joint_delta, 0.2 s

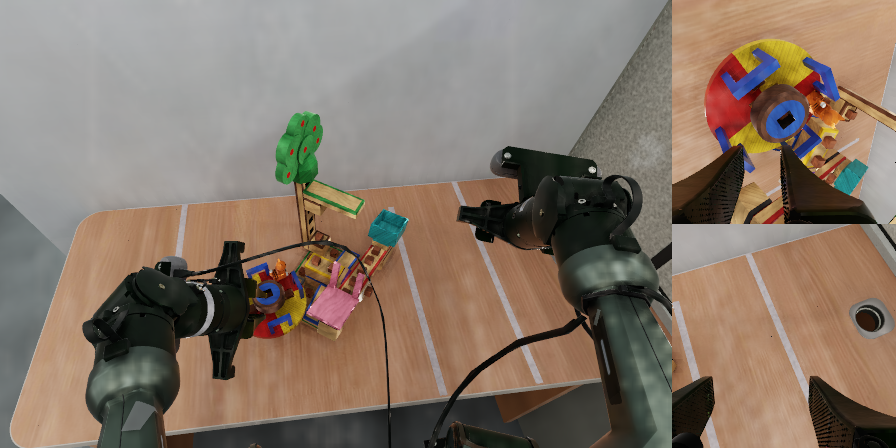R joints -19 67 -51 -4 48 4, 273 -251 198, 50 -18 -85, -35 -94 0, 59. L joints 16 61 -34 -33 55 -44, 216 123 142, 40 -33 -86, 88 -13 46, 23. Camera -31 33 657, 59 -6 -80, -10 -100 0

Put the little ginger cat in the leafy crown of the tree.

R500500500500500500501 L459517478529467673502
